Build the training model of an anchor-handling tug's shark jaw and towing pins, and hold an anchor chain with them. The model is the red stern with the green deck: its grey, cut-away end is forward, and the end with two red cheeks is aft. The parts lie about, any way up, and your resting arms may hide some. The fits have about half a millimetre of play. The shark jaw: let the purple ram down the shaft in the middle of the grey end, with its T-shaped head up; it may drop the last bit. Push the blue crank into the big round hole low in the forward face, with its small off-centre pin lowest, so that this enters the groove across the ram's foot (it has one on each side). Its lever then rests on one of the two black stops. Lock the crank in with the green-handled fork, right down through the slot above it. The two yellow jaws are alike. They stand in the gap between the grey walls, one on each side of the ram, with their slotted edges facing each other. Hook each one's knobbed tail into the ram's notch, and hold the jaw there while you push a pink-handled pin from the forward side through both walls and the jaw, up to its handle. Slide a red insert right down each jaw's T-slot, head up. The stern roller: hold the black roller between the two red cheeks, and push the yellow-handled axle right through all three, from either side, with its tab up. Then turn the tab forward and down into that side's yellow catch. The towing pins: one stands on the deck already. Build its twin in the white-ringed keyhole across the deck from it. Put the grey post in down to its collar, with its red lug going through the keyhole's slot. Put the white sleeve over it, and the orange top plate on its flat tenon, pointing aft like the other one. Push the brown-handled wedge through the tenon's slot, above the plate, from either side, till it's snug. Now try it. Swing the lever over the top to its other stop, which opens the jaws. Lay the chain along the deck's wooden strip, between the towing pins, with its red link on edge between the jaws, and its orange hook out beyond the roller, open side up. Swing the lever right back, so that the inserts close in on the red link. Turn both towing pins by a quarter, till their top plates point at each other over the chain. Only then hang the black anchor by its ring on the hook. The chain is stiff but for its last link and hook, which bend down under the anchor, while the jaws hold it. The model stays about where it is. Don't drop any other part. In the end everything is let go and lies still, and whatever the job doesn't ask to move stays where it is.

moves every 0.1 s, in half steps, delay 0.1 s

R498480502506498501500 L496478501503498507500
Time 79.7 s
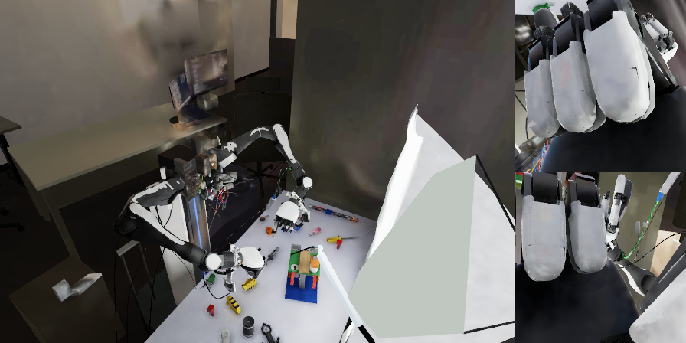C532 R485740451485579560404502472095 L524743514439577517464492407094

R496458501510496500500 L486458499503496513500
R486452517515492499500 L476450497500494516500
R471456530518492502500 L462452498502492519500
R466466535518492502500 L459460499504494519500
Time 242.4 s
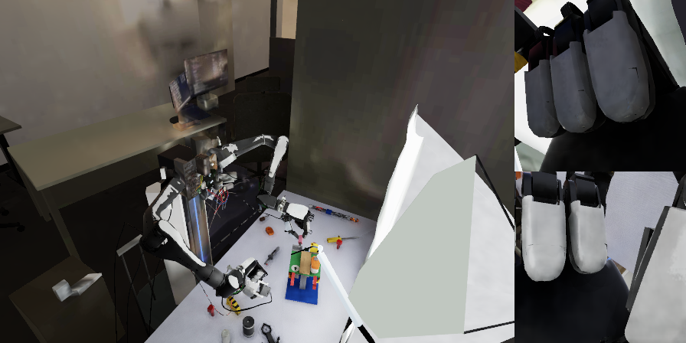C532 R499756440528596491486495401036 L547739495506561421594470484014

R464510457509530523500
R462510457509528523500
R464506459510530521500
R462506457512530521500
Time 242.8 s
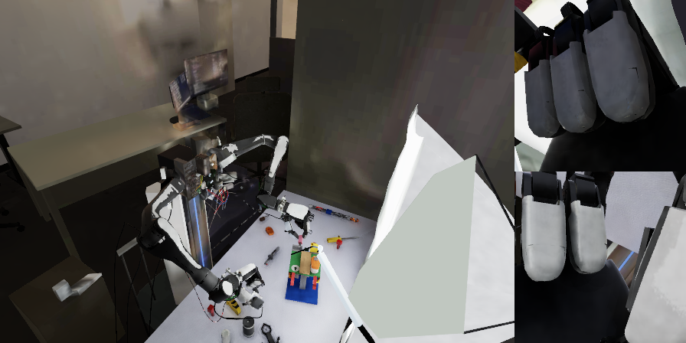C532 R493758433511599496467499406036 L547739495506561421594470484014

R463504461512530521500
R465504464510528521500
R479502475505518513500
R480502477506516511500
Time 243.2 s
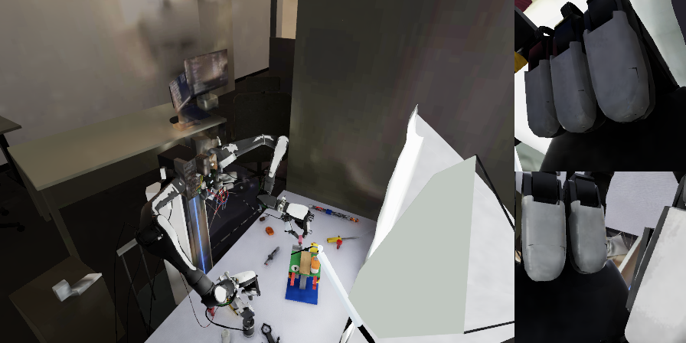C532 R487759428496600504450501413036 L547739495506561421594470484014

R482502480508520512500
R480502479505520513500
R487500485502512509500
R490502488503512507500
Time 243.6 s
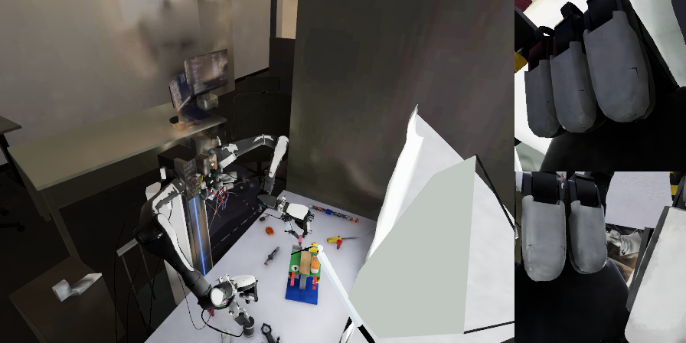C532 R483760425489599509441501420036 L547739495506561421594470484014

R488504489508518510500
R488504489506516510500
R491506494504512509500
R493508503507510508500
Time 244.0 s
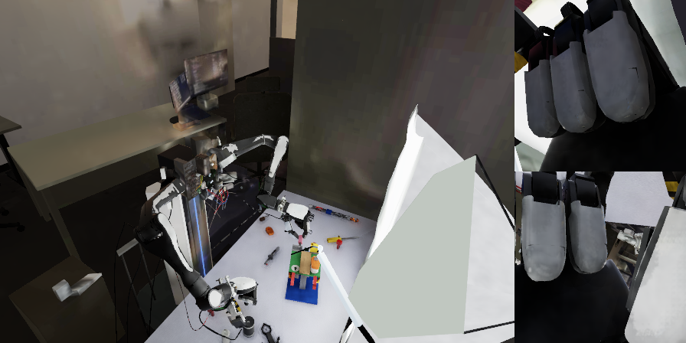C532 R482760424484598515433501425036 L547739495506561421594470484014

R495506505505508505500
R496504501
hold
hold
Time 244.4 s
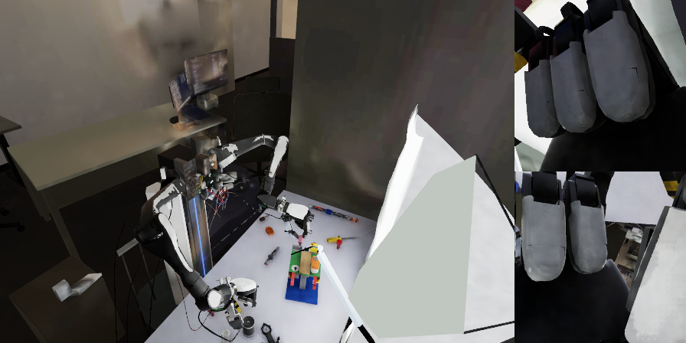C532 R481761424482597518430500428036 L547739495506561421594470484014

hold
R493516505
R488526510
R485530513500500502500
R489520512
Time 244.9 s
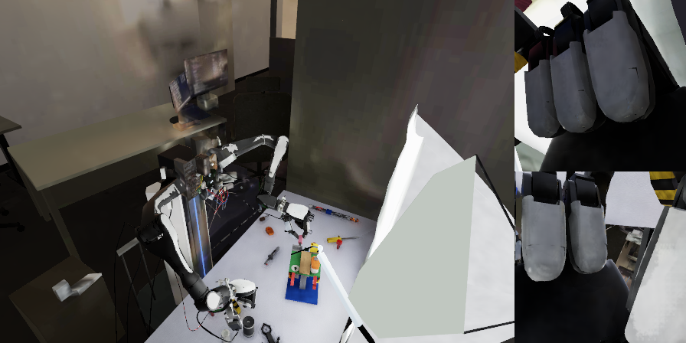C532 R480763424483597518429500429036 L547739495506561421594470484014

R491516512
R494514511
R492516510
R492516510
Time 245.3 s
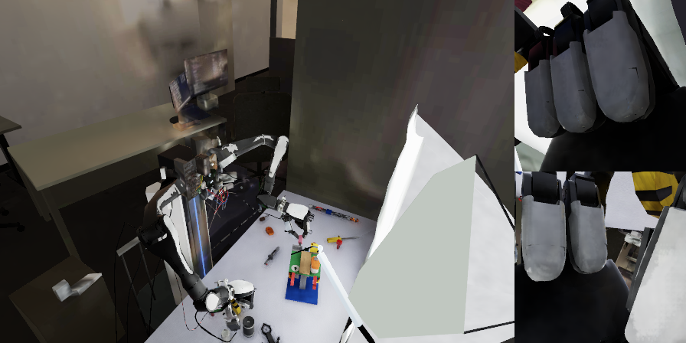C532 R479766426482597518429500429036 L547739495506561421594470484014

R494512507
R494510507
R494512507
R494510507
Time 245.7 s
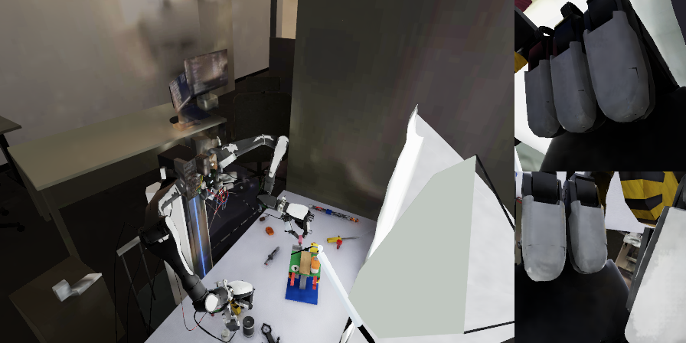C532 R478768427482597518429500429036 L547739495506561421594470484014

R496506507500498500466
R499502504500500500466
R500502502500500500481
R500500502500500500489
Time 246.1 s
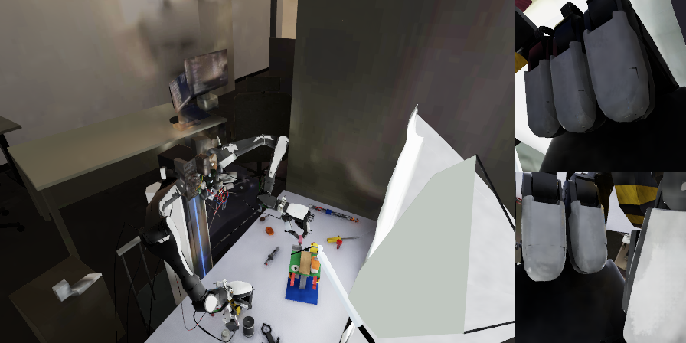C532 R477770428482597517430500429014 L547739495506561421594470484014

R500500502500500500489
R500500502500500500489
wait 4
R502488498498500498490
R503474495497498493490
R504466499493496484490
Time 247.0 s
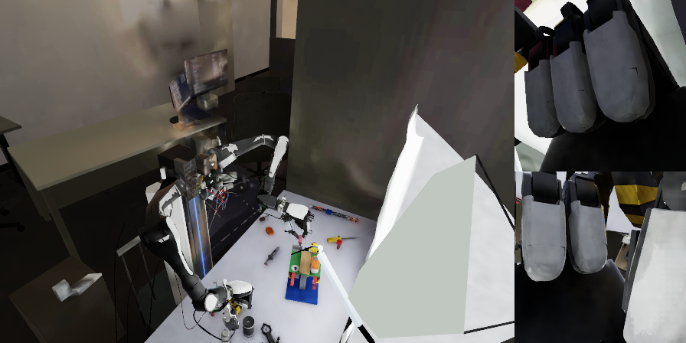C532 R477769428482597517430500429014 L547739495506561421594470484014

R508462500487494477490
R516454512485494474490
R524448522486494472490
R535440528485494468490
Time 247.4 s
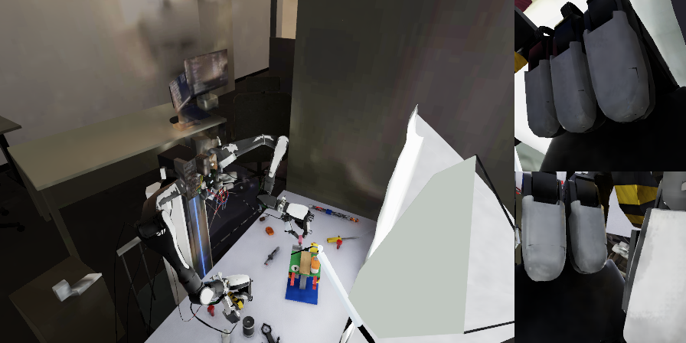C532 R480762429499600507434504425014 L547739495506561421594470484014

R544436534485492468490
R550432542485492468490
R558430545485492466490
R561428548485492466490
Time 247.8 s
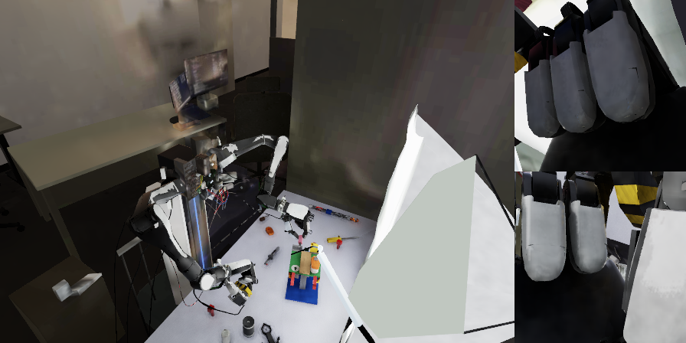C532 R489751436521598495441509420014 L547739495506561421594470484014

R565428551485490466490
R569428558485490466490
R573430561485490466490
R574430563485490466490
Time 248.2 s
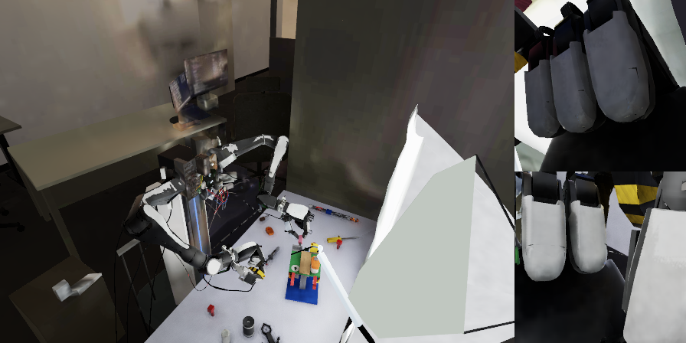C532 R500739444541590486448511415014 L547739495506561421594470484014

R576432566485490466490
R576434566487490466490
R574436565486490468490
R571442559486490468490
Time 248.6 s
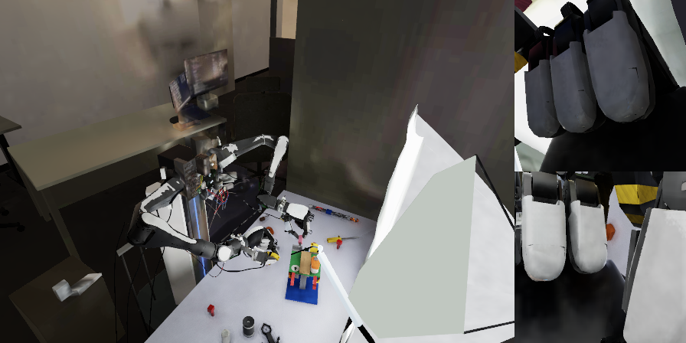C532 R514726455562575479456511411014 L547739495506561421594470484014

R572444555485490466490
R567454551486490468490
R558464543488492471490
R538478531492494482490
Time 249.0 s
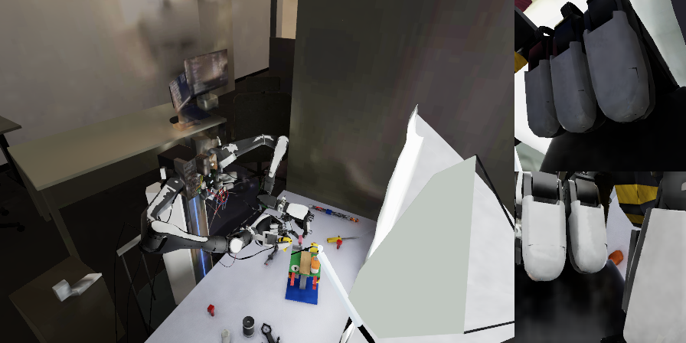C532 R527715465579556476465509407014 L547739495506561421594470484014

R535486528492492482490
R535484526489492477490
R528492521492494482490
R524498520492494480490
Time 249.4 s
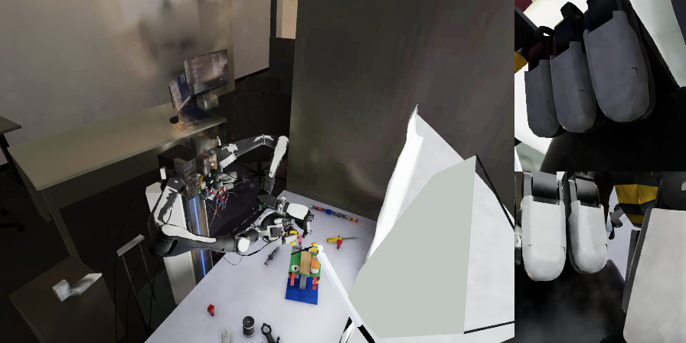C532 R535711472589539476472505404014 L547739495506561421594470484014

R523502515489494475490
R518508510494494482490
R513512507493494486490
R509512504490494481490
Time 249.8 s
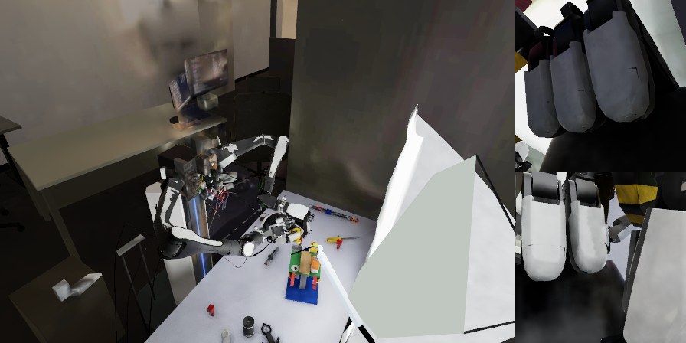C532 R538710474594525478476503403014 L547739495506561421594470484014

R506516501494496489490
R504518499
R502512498
R503510497
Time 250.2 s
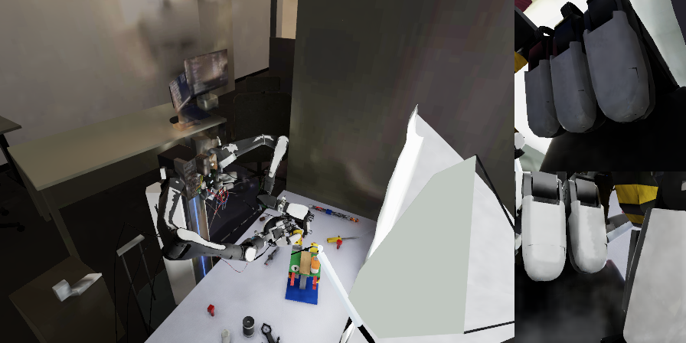C532 R539713475596518479479501402014 L547739495506561421594470484014

R502506498
R503504497
R503500497
R503498497
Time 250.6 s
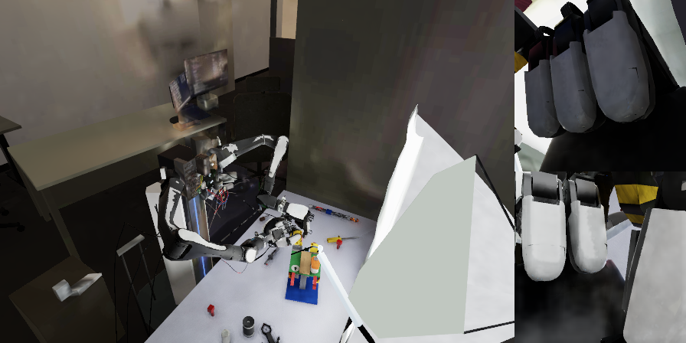C532 R539715475596518479479500402014 L547739495506561421594470484014

R503498497
R503498497
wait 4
R500506498498502500490
R500512498498504502490
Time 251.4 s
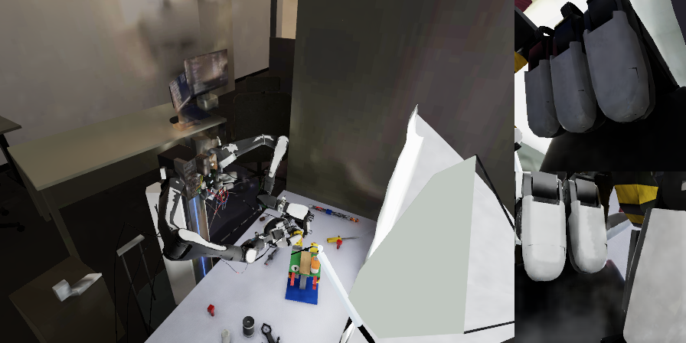C532 R539715475596518479479500402014 L547739495506561421594470484014

R500516500
R500514502
R500510502
R500510500
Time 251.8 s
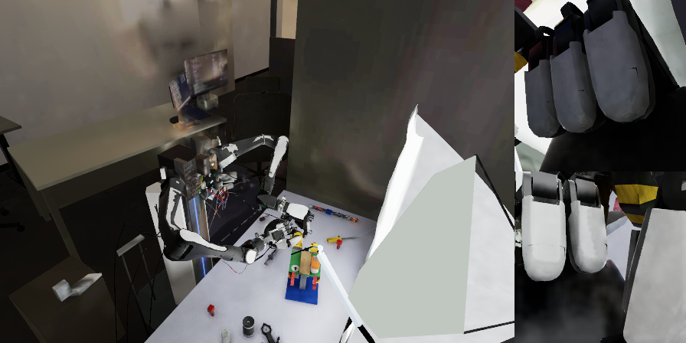C532 R539716475596518477477499403014 L547739495506561421594470484014

R500512500
R500508502
hold
hold
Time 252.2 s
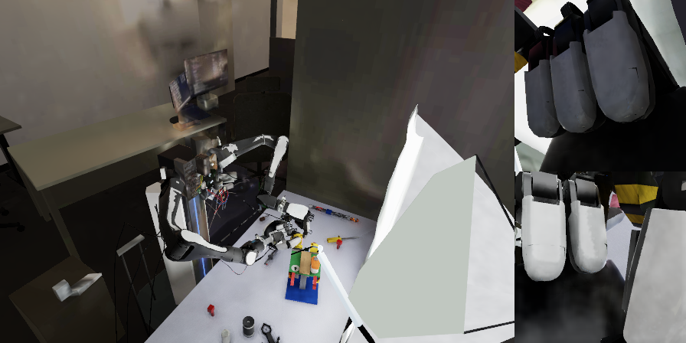C532 R539718475596518477477499403014 L547739495506561421594470484014

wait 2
R500504500
R498506500
R500508500
R500508500498500500490
R500508500
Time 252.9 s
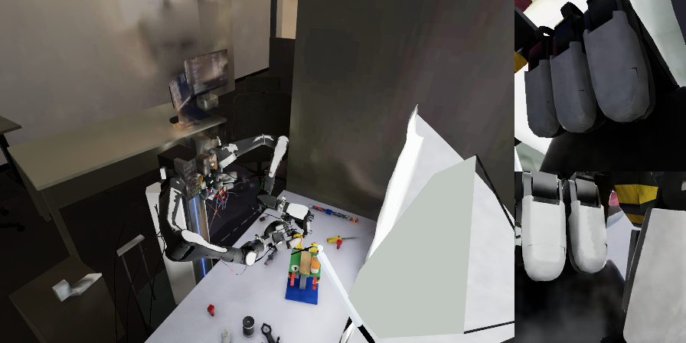C532 R539719475596518477477499403014 L547739495506561421594470484014

R500510500
R500510498
R500508500
R500508500
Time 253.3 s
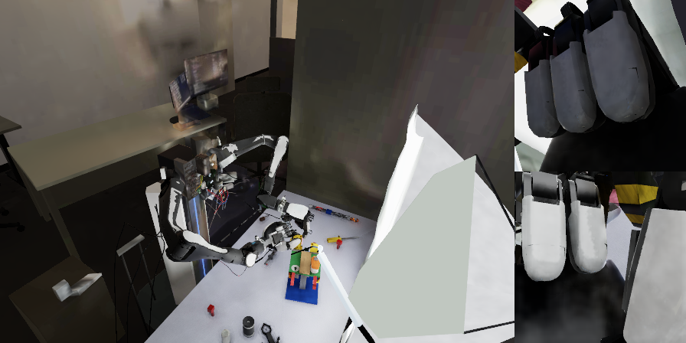C532 R539720475596517477477499403014 L547739495506561421594470484014

R500510500
R500508500
hold
hold
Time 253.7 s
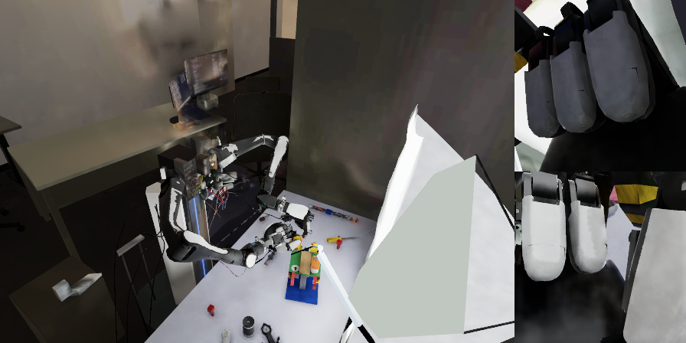C532 R539722475596518477477499403014 L547739495506561421594470484014

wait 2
R500508500
R500516500
R500522500
R500522500
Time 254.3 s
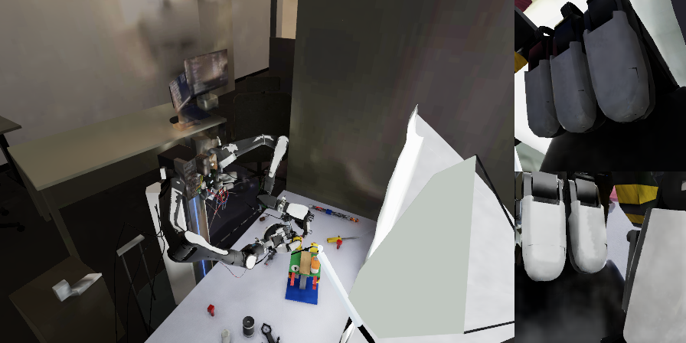C532 R539723475596517477477499403014 L547739495506561421594470484014

R500520500
R500518500
R502514500
R502510500
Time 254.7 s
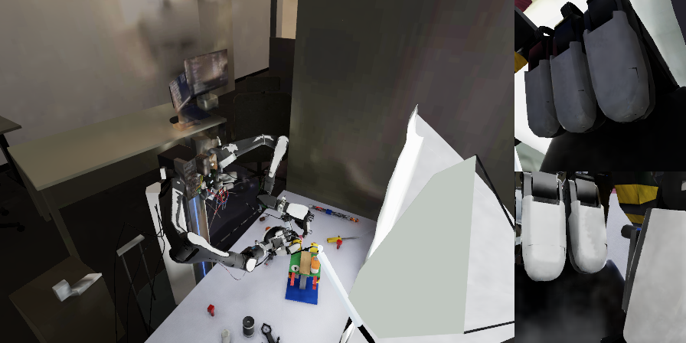C532 R539727475596517477477499403014 L547739495506561421594470484014

R506502499
R511496498
R511496498
R513498499
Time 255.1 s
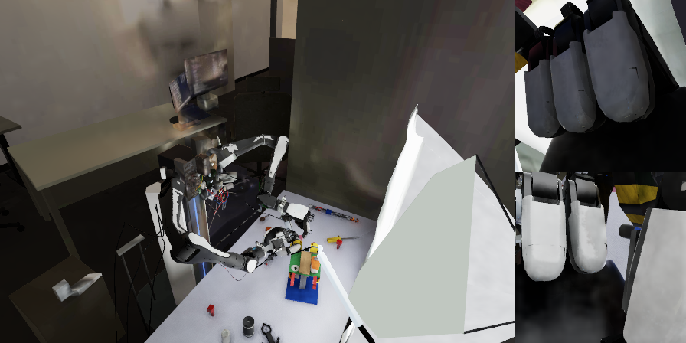C532 R540728475596517477477499403014 L547739495506561421594470484014

R511498498
R511500498
R509500498
R509500498
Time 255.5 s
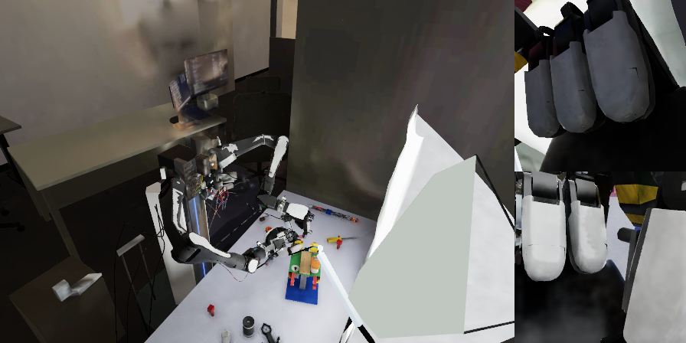C532 R541728474596517478478498403014 L547739495506561421594470484014

R508500500
R509500498
R507500497
R506500499
R506500499
R506500499
R506500499
R504500499
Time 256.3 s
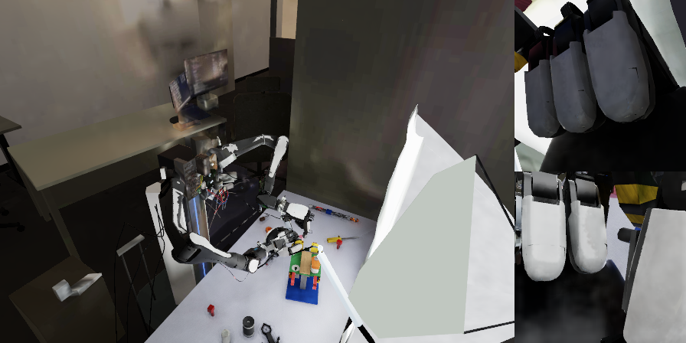C532 R541727474596517478478498403014 L547739496507561421594469484014

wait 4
R497500497
R488502497
R486502499
R484502500
R481500502
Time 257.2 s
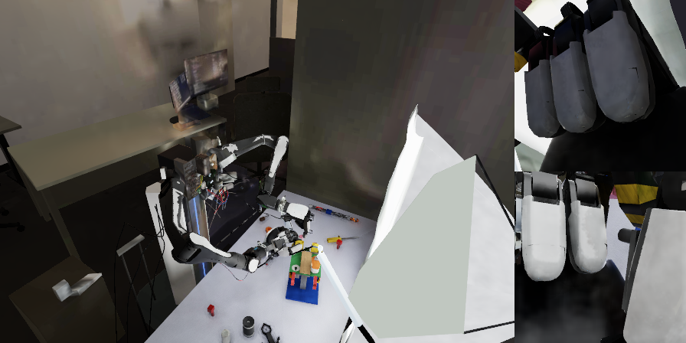C532 R541727474596517477477499403014 L547739496507561421594469484014

R481498502
R487486501
R494476501
R494472501
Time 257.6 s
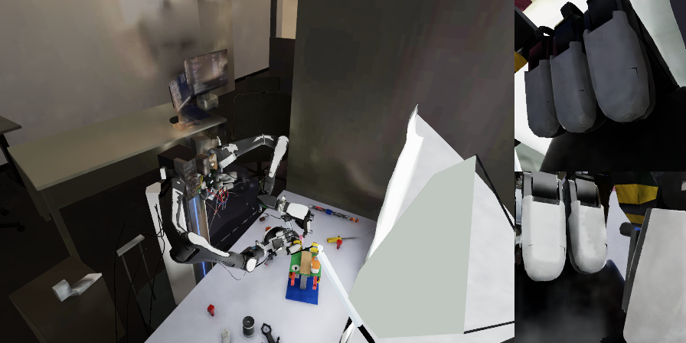C532 R539727475595518477476498403014 L547739496507561421594469484014

R494470501
R494472499
R494472501
R494472501
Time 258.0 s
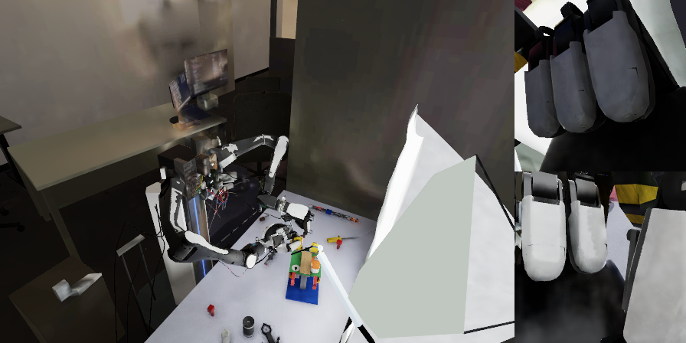C532 R540723475595519476476499403014 L547739496507561421594469484014

R494472501
R494472501
R492472500
R492472500
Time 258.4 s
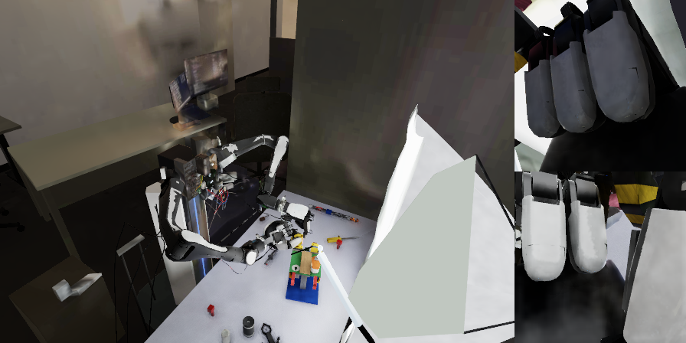C532 R540718475595518476476499403014 L547739496507561421594469484014

R494472501
R494482501
R494490501
R494496501
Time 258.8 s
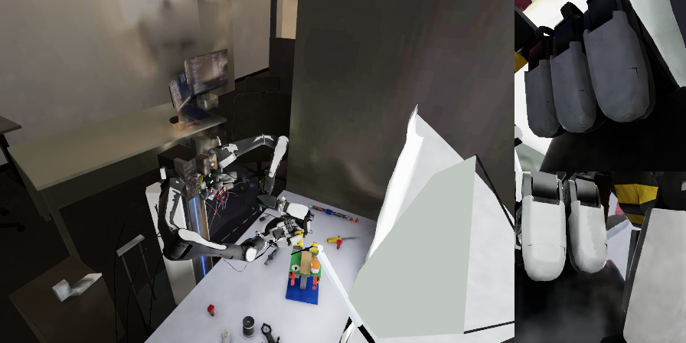C532 R540715474595518476476499403014 L547739496507561421594469484014

R493496503
R493496503
R493496503
R496498501
hold
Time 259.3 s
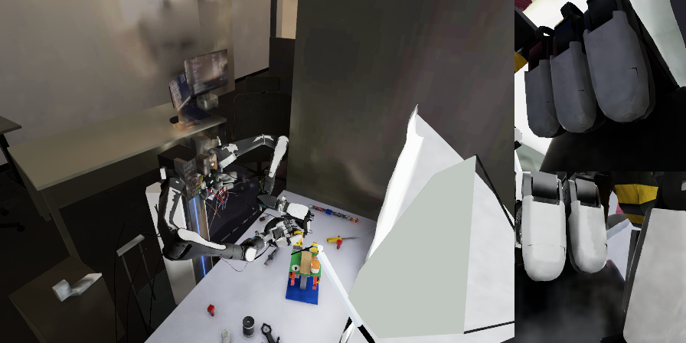C532 R539714475596518477477498403014 L547739496507561421594469484014

hold
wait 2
R502508500
R504514501500502500490
R504514501502504500490
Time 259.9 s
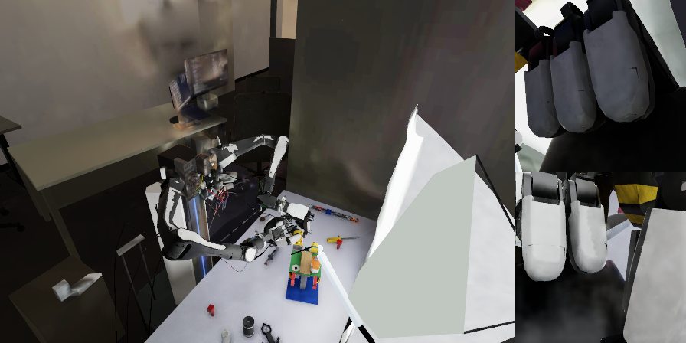C532 R539714475596517477477499403014 L547739496507561421594469484014

R504516501
R504514501
R504514501
R502512498
